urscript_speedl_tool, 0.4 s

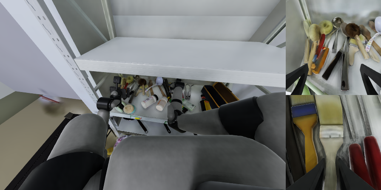R 317 551 583, 24 78 58, 92 0 -38, 23. L -149 405 457, 13 41 90, 99 -1 -14, 89. Base. Camera 563, 0 72 70, 100 0 0

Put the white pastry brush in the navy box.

speedl(in_tool([0.000, 0.008, 0.000, -0.01, 0.01, 0.01]), a=5) # right
rq_move(212) # right
speedl(in_tool([0.000, 0.000, 0.000, 0.00, 0.00, 0.00]), a=5) # left
rq_move(2) # left
set_base([0.000, 0.000, 0.000])
